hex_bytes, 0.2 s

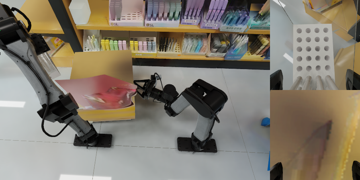R 3 700 431, -91 -6 42, 0 99 13, 84. L -417 464 449, -35 80 49, 82 0 58, 76. Camera 857, 0 87 50, 100 0 0

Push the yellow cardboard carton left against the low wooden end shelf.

7FF80D8187F18247FA24F8008008008008008004DA
